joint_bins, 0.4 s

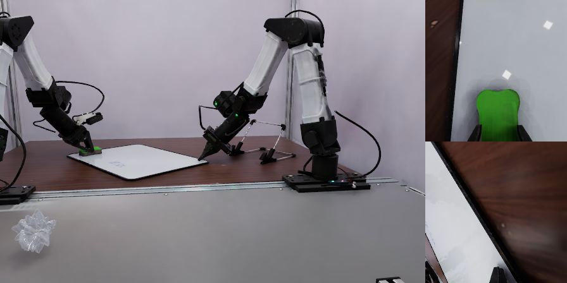R joints 35 103 43 6 -26 57, 278 -119 16, 19 66 -73, -15 -71 -69, 0. L joints -10 111 60 -7 26 39, 419 252 28, 40 -52 -76, -82 -57 -5, 29. Camera -802 14 270, 97 -15 -18, -15 -99 0

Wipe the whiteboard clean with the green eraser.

128 128 128 128 128 128 0 99 103 91 148 112 101 0
